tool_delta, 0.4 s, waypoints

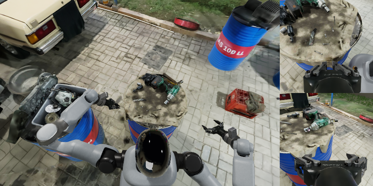R 505 1086 403, -30 60 75, 92 -2 38, 102. L -183 1130 557, 57 81 13, 22 0 -97, 17. Camera 1252, -1 85 52, 100 1 0

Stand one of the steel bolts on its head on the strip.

L522494543498473548499
